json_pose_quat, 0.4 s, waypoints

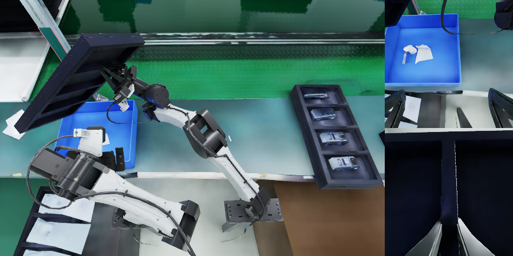R 368 278 390, -1 67 75, 7 -74 66, 16. L 148 284 257, 71 6 -70, 5 -100 -4, 98. Camera -127 36 859, 50 -3 -86, -5 -100 1
{"right": {"position": [0.368, 0.278, 0.390], "rotation": [0.034, -0.007, -0.356, -0.934], "gripper": 0.016}, "left": {"position": [0.148, 0.284, 0.257], "rotation": [0.028, -0.922, -0.015, -0.385], "gripper": 0.098}}

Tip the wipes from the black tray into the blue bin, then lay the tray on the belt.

{"right": {"position": [0.326, 0.277, 0.419], "rotation": [-0.001, 0.153, -0.363, -0.919], "gripper": 0.000}, "left": {"rotation": [0.028, -0.922, -0.014, -0.385]}}
